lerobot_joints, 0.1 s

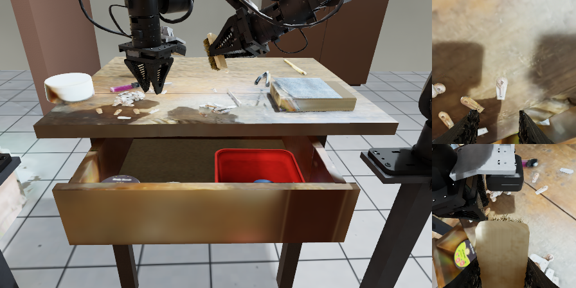R joints 51 84 42 9 -17 17, 223 -47 133, 29 81 -51, 76 -52 -38, 31. L joints -54 115 88 -62 0 -21, 226 94 56, 1 -2 -100, -54 -84 1, 33. Camera -409 1 279, 87 -7 -50, -6 -100 2
{"right_j1.pos": 51.2, "right_j2.pos": 83.7, "right_j3.pos": 42.3, "right_j4.pos": 9.4, "right_j5.pos": -16.9, "right_j6.pos": 16.7, "right_grip.pos": 33, "left_j1.pos": -53.5, "left_j2.pos": 114.6, "left_j3.pos": 88.2, "left_j4.pos": -62.2, "left_j5.pos": 0.0, "left_j6.pos": -21.3, "left_grip.pos": 35}

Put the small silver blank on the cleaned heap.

{"right_j1.pos": 51.2, "right_j2.pos": 83.7, "right_j3.pos": 42.3, "right_j4.pos": 9.4, "right_j5.pos": -16.9, "right_j6.pos": 16.7, "right_grip.pos": 19, "left_j1.pos": -53.4, "left_j2.pos": 115.2, "left_j3.pos": 87.1, "left_j4.pos": -60.1, "left_j5.pos": 0.0, "left_j6.pos": -21.1, "left_grip.pos": 36}
